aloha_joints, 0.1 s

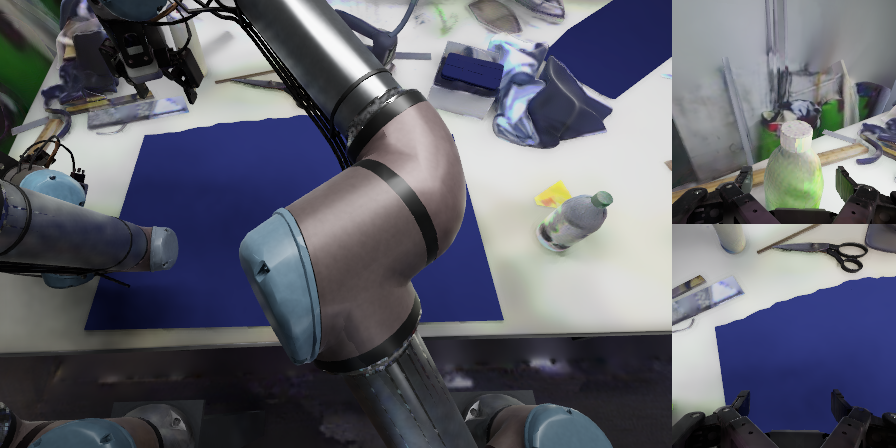R joints 126 -40 29 -79 -91 227, 576 278 258, 0 0 -100, -18 -98 0, 87. L joints 90 -62 135 -208 -40 143, 500 644 123, 45 76 -47, 86 -50 1, 87. Camera 69 -2 745, 45 -3 -89, -3 -100 2
[1.577, -1.081, 2.364, -3.636, -0.703, 2.493, 0.99, 2.204, -0.700, 0.510, -1.383, -1.580, 3.964, 0.99]

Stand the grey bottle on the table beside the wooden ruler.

[1.552, -1.163, 2.392, -3.561, -0.685, 2.464, 0.99, 2.204, -0.700, 0.510, -1.383, -1.580, 3.964, 1.00]
